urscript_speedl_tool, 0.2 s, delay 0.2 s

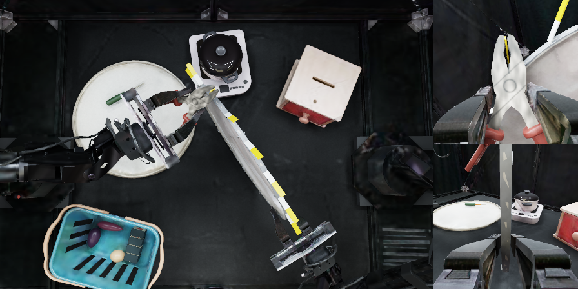R 147 708 -82, -53 15 83, 84 -2 54, 10. L -37 549 122, 85 1 53, 51 23 -83, 33. Camera 857, 1 100 9, 100 -1 0

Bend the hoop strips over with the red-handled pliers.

speedl(in_tool([0.000, 0.000, 0.000, 0.00, 0.00, 0.00]), a=5) # right
rq_move(255) # right
speedl(in_tool([-0.017, -0.005, -0.030, 0.00, 0.00, -0.03]), a=5) # left
rq_move(255) # left
